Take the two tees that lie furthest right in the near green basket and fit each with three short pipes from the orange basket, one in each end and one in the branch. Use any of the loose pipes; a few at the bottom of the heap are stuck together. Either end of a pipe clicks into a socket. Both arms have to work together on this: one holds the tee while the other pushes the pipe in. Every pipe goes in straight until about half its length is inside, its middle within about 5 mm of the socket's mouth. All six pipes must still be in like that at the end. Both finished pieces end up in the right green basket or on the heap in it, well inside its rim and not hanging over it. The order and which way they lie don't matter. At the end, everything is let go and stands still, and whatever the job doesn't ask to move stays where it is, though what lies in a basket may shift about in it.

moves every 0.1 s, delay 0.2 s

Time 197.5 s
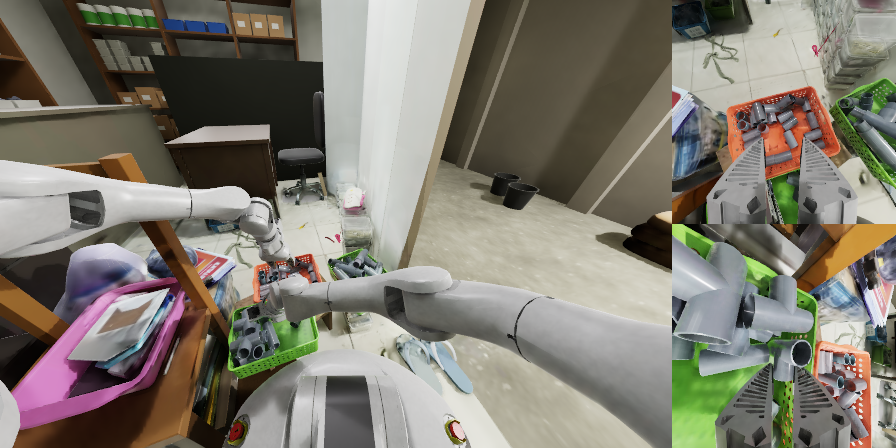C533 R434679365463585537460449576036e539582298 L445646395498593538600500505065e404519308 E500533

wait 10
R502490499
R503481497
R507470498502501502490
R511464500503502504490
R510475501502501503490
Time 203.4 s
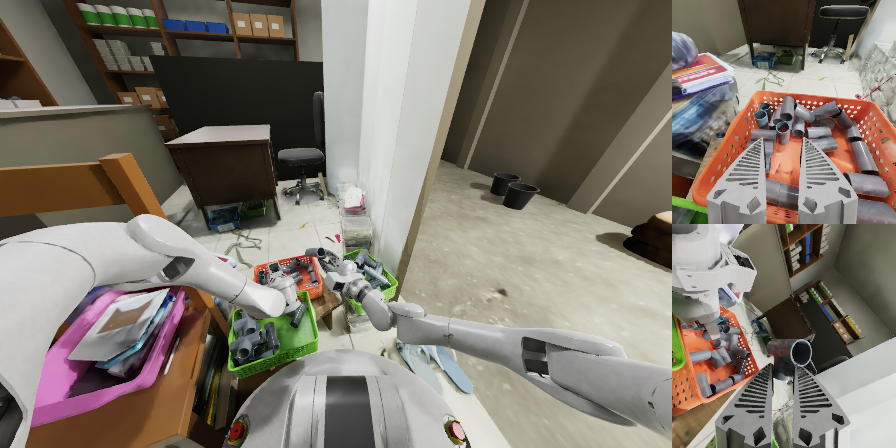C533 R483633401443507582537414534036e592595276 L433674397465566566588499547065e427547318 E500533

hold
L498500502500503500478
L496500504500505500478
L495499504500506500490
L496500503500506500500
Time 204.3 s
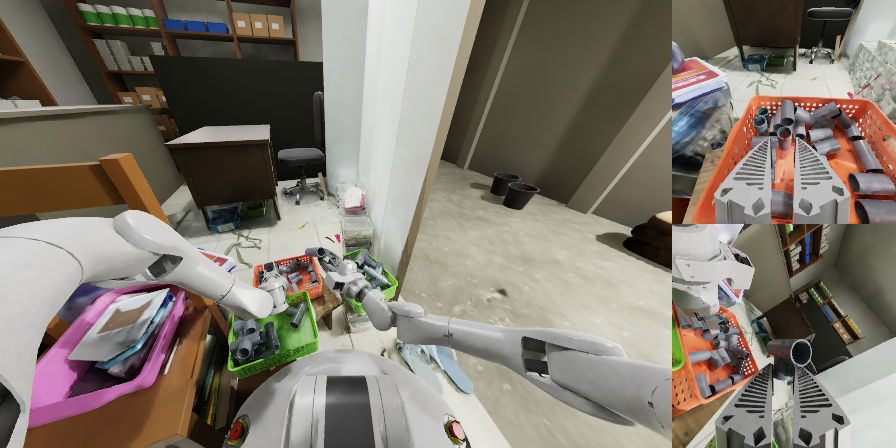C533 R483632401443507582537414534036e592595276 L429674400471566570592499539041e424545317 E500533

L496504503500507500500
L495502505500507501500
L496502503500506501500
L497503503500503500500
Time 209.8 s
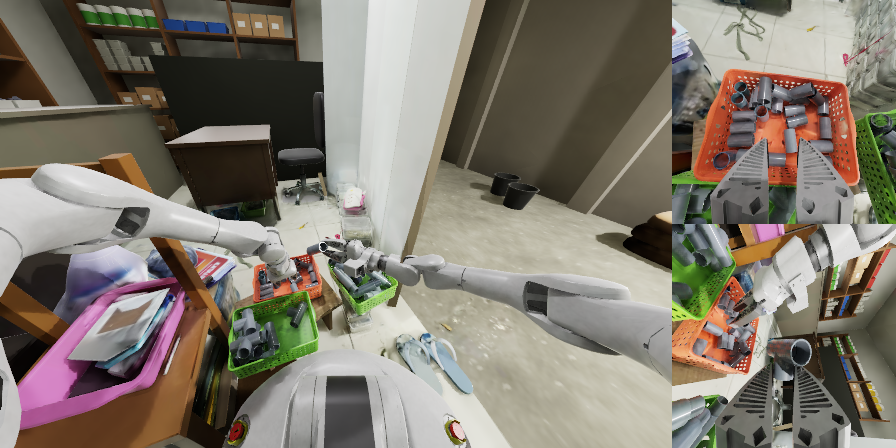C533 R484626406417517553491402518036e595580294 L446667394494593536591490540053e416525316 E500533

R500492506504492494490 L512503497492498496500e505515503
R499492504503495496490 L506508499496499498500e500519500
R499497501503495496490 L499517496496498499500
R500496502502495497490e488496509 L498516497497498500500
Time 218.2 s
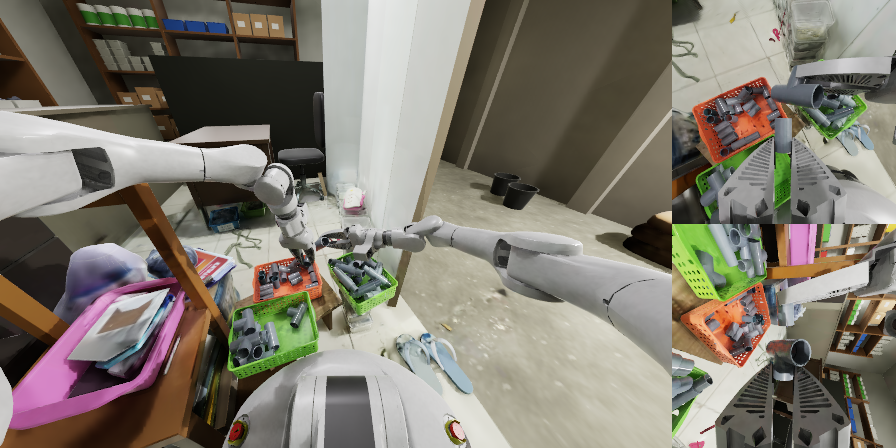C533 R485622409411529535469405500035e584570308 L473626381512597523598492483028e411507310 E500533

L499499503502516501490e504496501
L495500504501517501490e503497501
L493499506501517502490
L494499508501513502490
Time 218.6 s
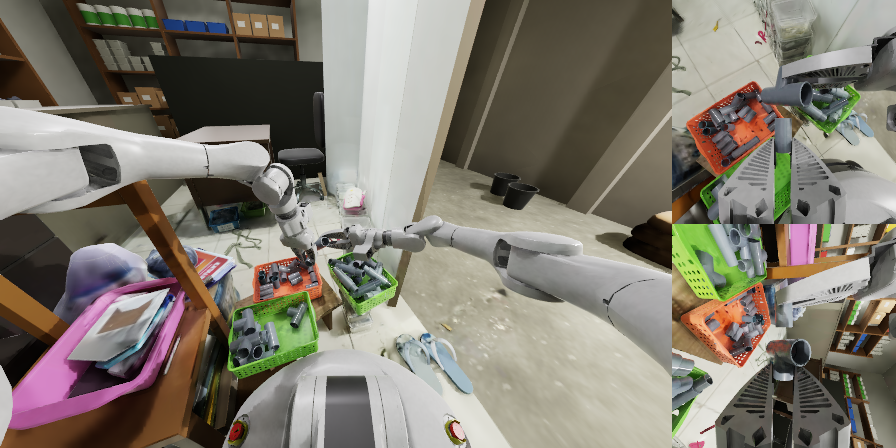C533 R485622409411529535469405500035e584570308 L474626382515596523594494466028e413506311 E500533

L496501506500508502490
L497501505500505501490
L500500505
L502500506
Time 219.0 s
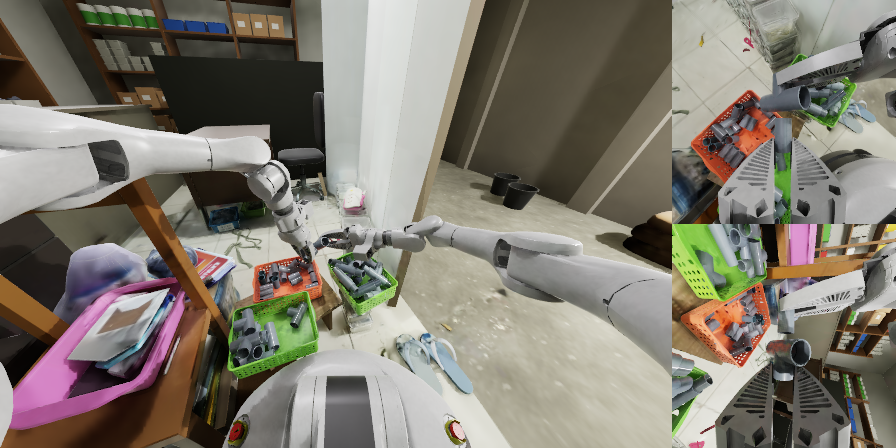C533 R485622409411529535469405500035e584570308 L473626385516596522587496451028e415506312 E500533

L503500508
L502500507
L502500506
L503499507
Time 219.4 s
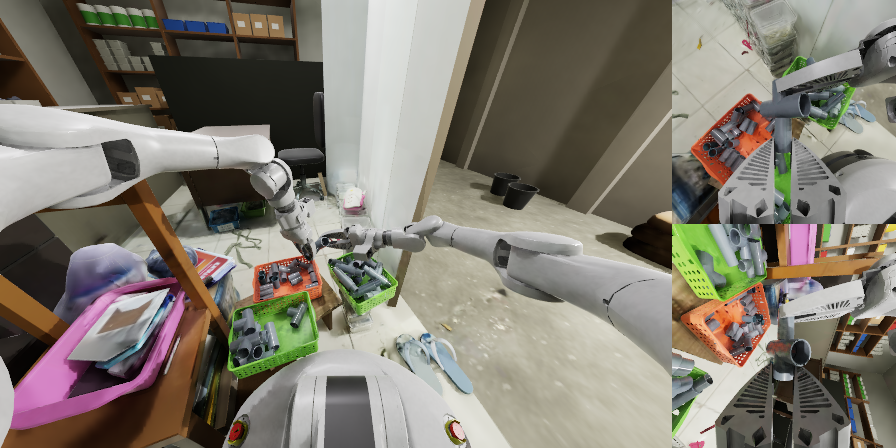C533 R485622409411529535469405500035e584570308 L474625388517596521587496450028e418506313 E500533

L503499508
R499500498 L503498509
R498499497 L504498510e511495503
R497499496 L503498508e509494501
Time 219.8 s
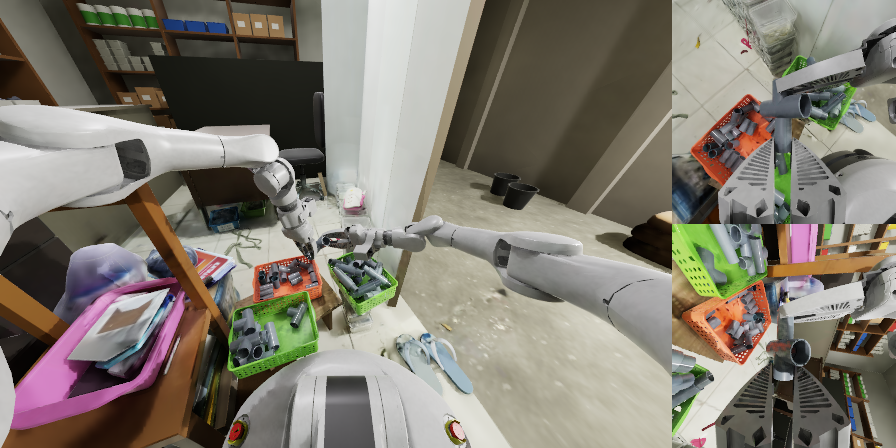C533 R486622410411529536469405500035e584570308 L475626389516597520586496450028e420506314 E500533

R496499495 L502495508
R497499496 L503495507
R497500496 L503495507
R497500495 L503496507
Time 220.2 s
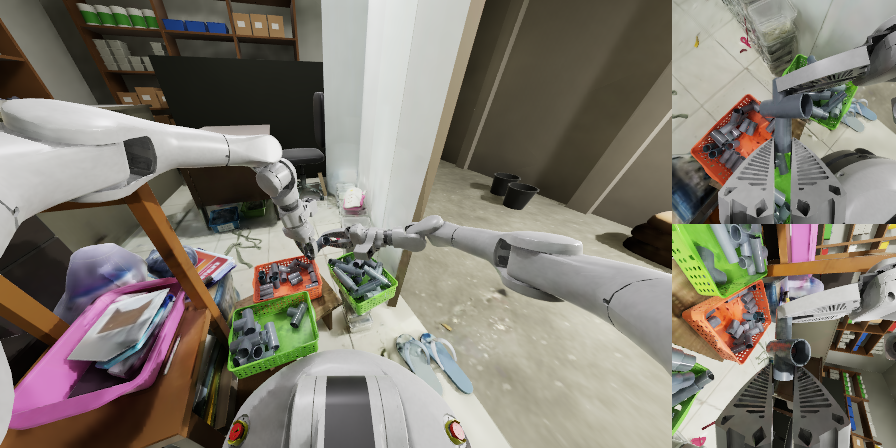C533 R486622411411529536469405500035e584570308 L475627389515597520586497449028e423505315 E500533

R497500495 L503496506
R496500495 L502496506
R496500495 L502496507
R496501495 L502496507
R498500498 L498499497501499499490
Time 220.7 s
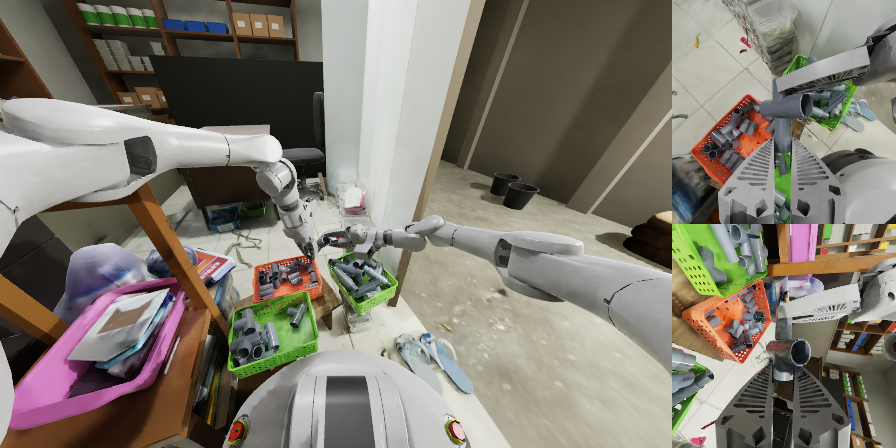C533 R486621411411529536469405500035e584570308 L475626389515597520586497449028e423505315 E500533

R500499500500500500490 L493502489500500500490
Re503501498 L486502489
L480503492499499499490
R502501501 L473502501499499497490
R502502500 L470503506499499496490
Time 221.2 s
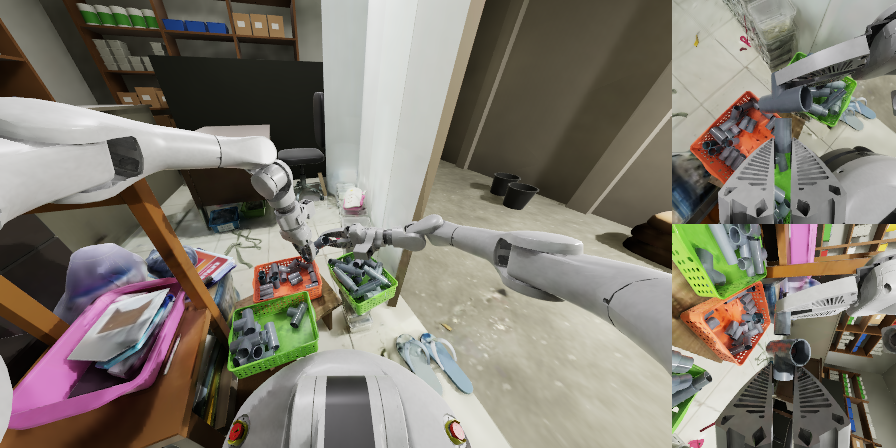C533 R485621410411529535469405500035e584570308 L472627386516597520586496450028e419505313 E500533

R492509492497504499490 L469503508499498495490
R482516484495506497490 L472503508499497495490
R481518479494505497490 L475503507499497496490
R482517480493507497490 L477503508498498496490
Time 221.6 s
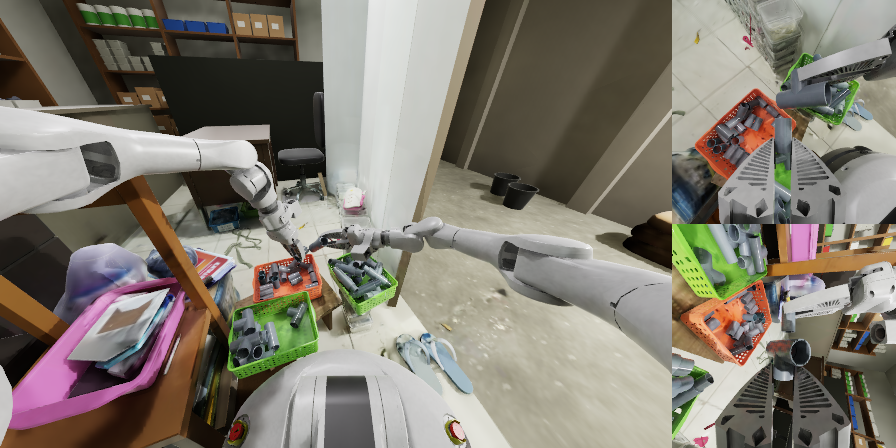C533 R484622410412530537468405501035e586571307 L464627388521596519586491450028e413506311 E500533

R480517480492509496490 L477503509498498496490
R478518477491509496490 L475504508498498497490
R478518478490510496490 L475504508499498496490
R477518478490510495490 L473503511499498495490
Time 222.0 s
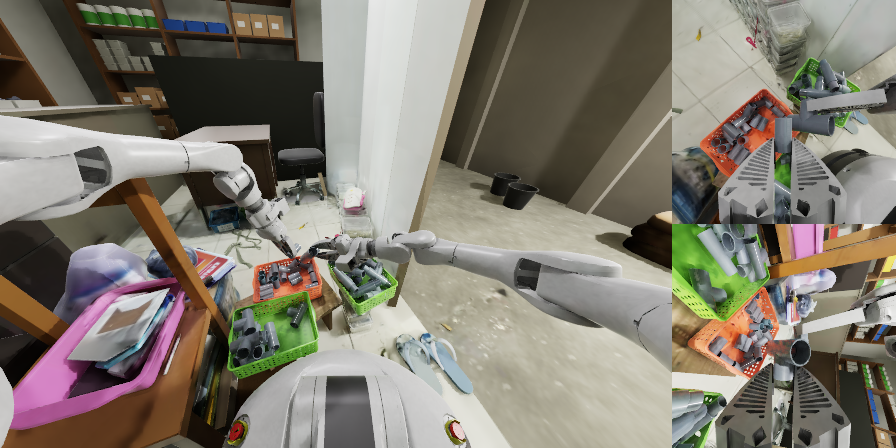C533 R474630401419540543463409515035e593575300 L455628393528594519587484453028e411508310 E500533

R480514481492508496490 L477503510499498496490
R478513480491509496490 L476503511499498497490
R476516478489510495490 L476503511499498497490
R478511480491508497490 L479503510
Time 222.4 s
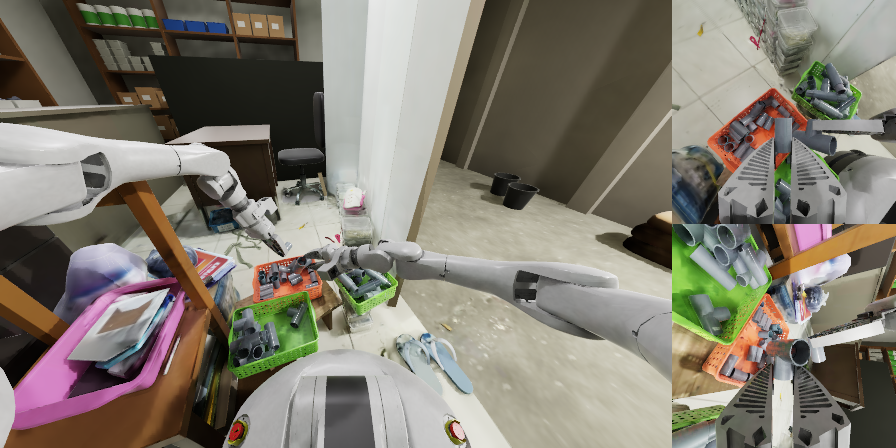C533 R467637393429552547459414532035e592579297 L446628396533593518586478455028e411510311 E500533

R478512480491508497490e476514499 L490502505
R477517478490510495490e467515500 L497502501
R477513480492507496490 L498502499
R476512480492507496490 L497502499
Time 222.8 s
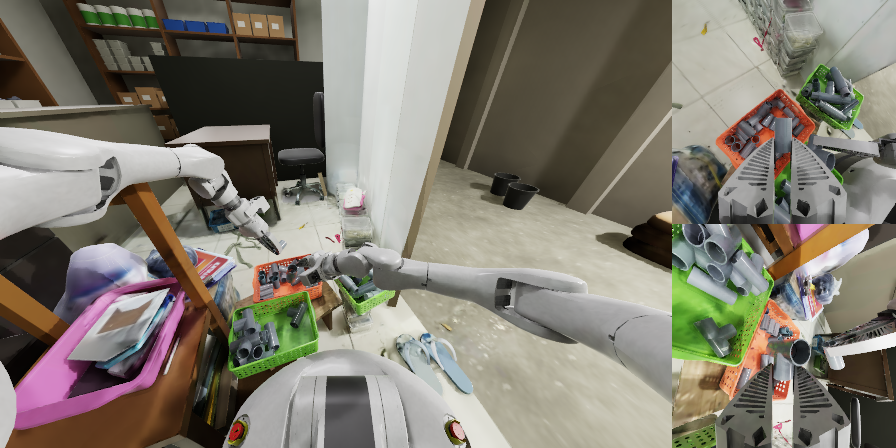C533 R460643387439563549459423548035e584583298 L440629399535592518587476457028e413512313 E500533

R476517478490509495490 L497501500
R478513480492508496490 L497501500
R477513480492508496490 L498501500
R476517479491509495490
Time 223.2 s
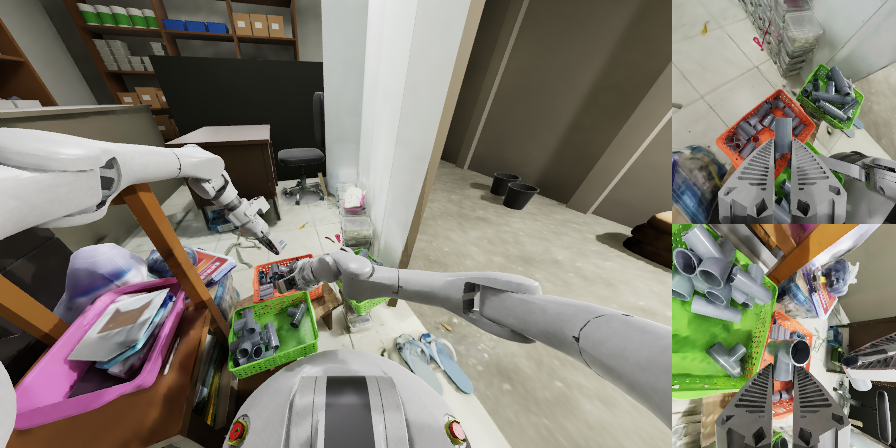C533 R452649379449572547461432562035e570586299 L440629399535592518587476457028e413512313 E500533

R475516478492508496490
R476519478493507497490
R478525478492507496490
R479526478492507496490
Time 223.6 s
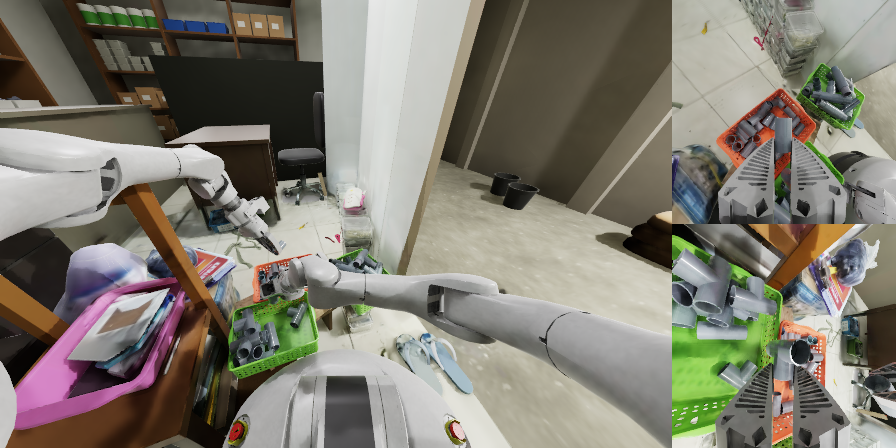C533 R445655373459579545464440572035e556587299 L439629399534592518587476457028e414512313 E500533

R485523478492504497490
R500500500500500500490 L500500500 B500500500
R500500500
R499504499
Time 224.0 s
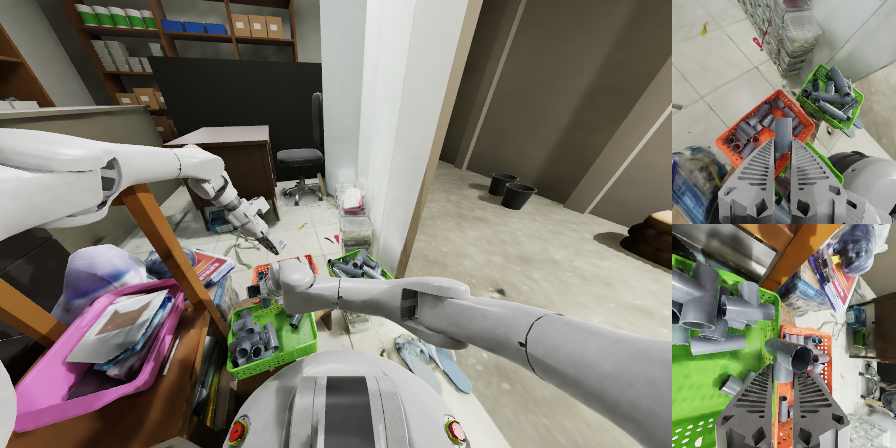C533 R440658373465582546469444577035e543586296 L439629400534592518587476456028e414512313 E500533

R498502498
R499502498
R499502498
R499501496499501499490
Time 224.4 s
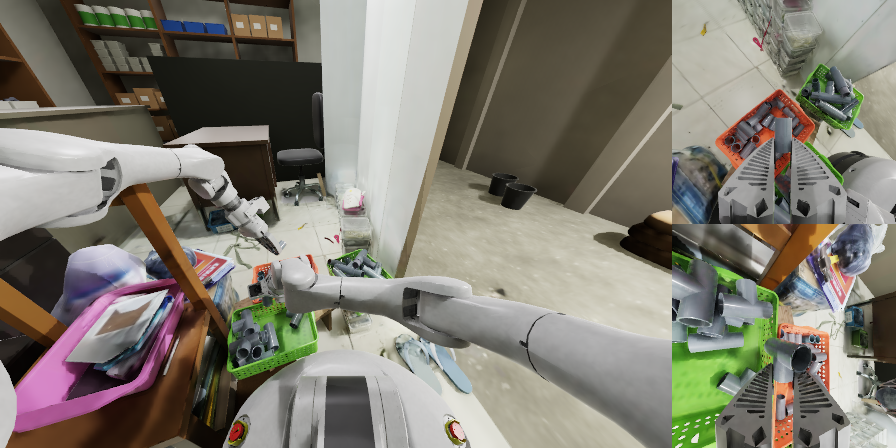C533 R440657373465581546469443576035e544586297 L439629400534592518587476456028e414512313 E500533

R499500494499502498490
R500499493499502497490
R500497495500502497490
R500496497500502498490
R500496497500502498490
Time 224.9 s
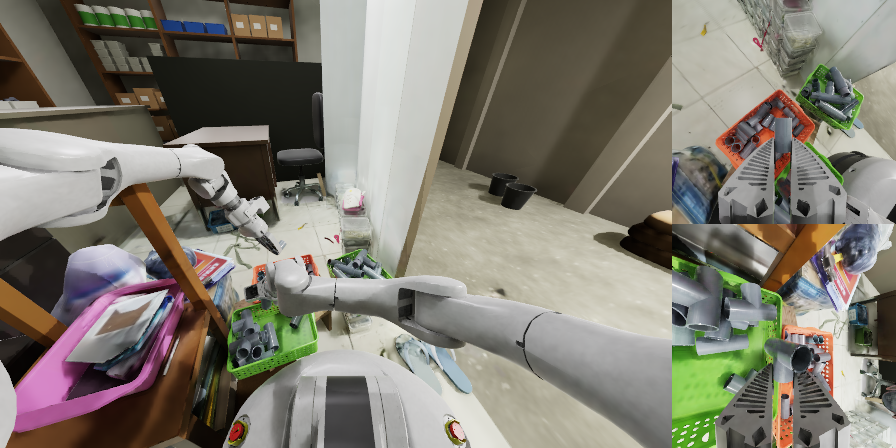C533 R440658371468583546469445578035e541585297 L439629400534592518587476456028e414512313 E500533

R501497497500502497490
R500497497500502497490
R498498498
R497499498500502498490
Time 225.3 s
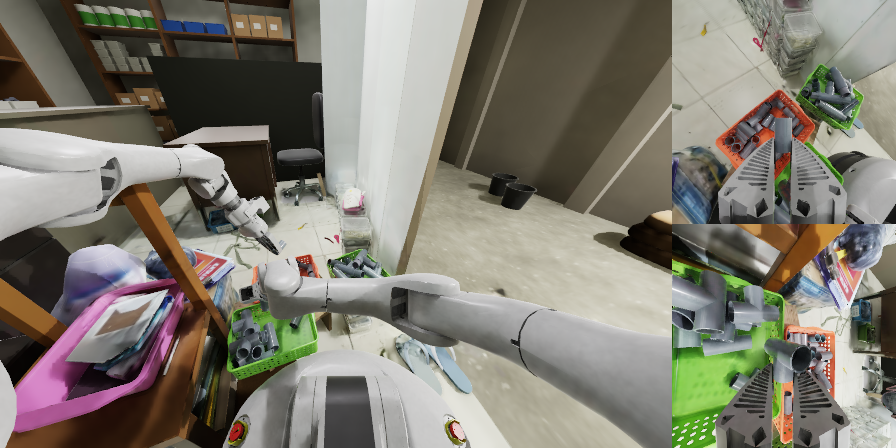C533 R440657368472584546470447579035e538584297 L440629400534592518587476456028e414512313 E500533

R498501497500502498490
R497501497500502498490e488501492
R497502497e488502492
R496504494499501498490
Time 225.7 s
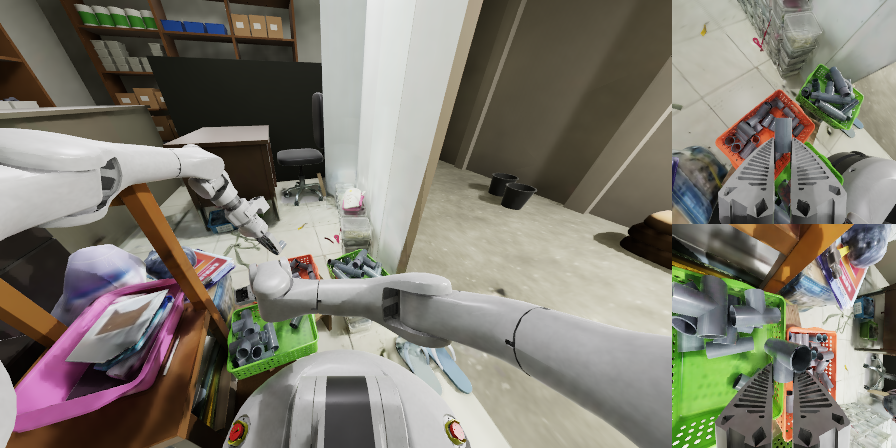C533 R439657367475585546470448580035e535583296 L440629400534592518587476456028e414512313 E500533

R497503495500502498490
R497502496
R497502496500501498490
R497503496500502498490
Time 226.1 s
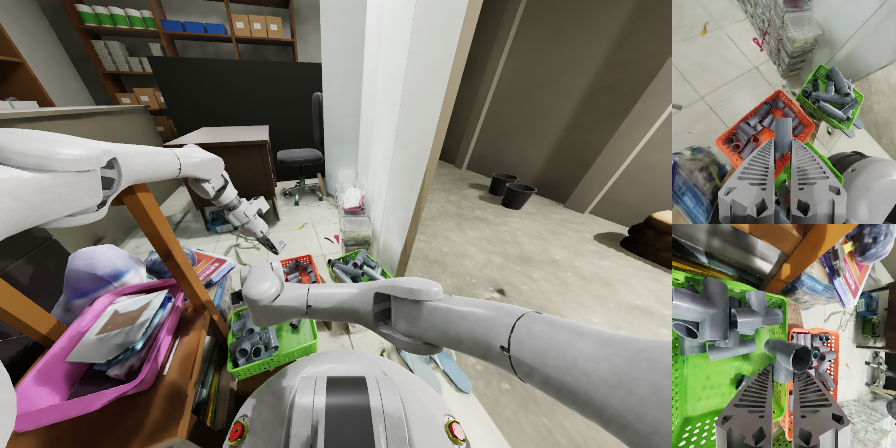C533 R438658366478586546470449581035e530583293 L440629400534592518587476456028e414512313 E500533

R497502496
R498503498500501499490
R500505499
R500506500e495505491
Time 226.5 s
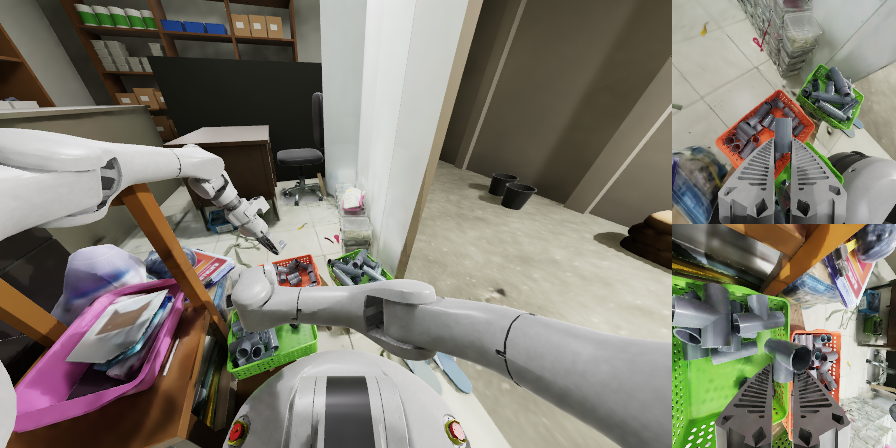C533 R436659364481586547471449581035e527582291 L440629400534592518587476456028e414512313 E500533

R500507499e496506490
R500510496
R500509497
R499506500
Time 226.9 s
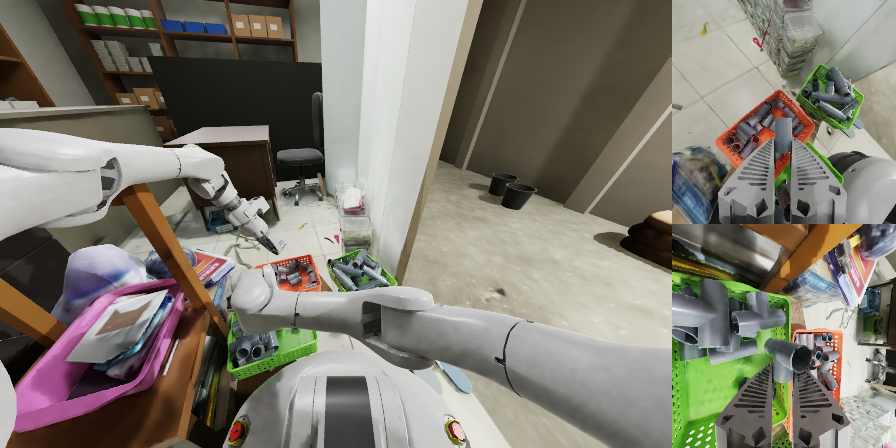C533 R437661364481586547471449581035e525583288 L440629400534592518587476456028e414512313 E500533

R499506501500500499490
R499506501
R499506500
R499506499
